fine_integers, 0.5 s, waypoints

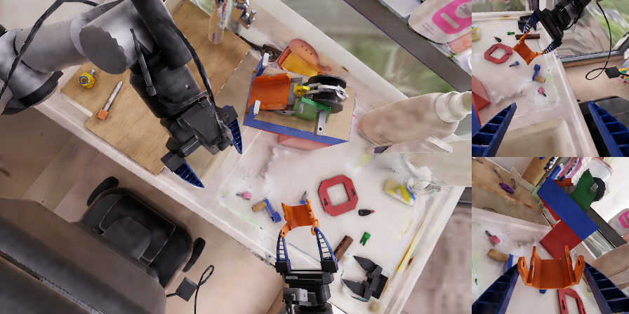R 283 -360 109, 74 66 -14, 56 -48 67, 86. L 298 -93 214, -25 -78 -57, -97 23 11, 100. Camera 249 -71 743, 15 -8 -98, 56 -81 15
28316,-35994,10931,17495,15912,20506,8592,29848,-9309,21431,14516,-17252,6219,10001

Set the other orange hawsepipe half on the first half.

28349,-33580,11634,14447,17775,20348,4465,29233,-8238,16337,14205,-17745,7715,9974
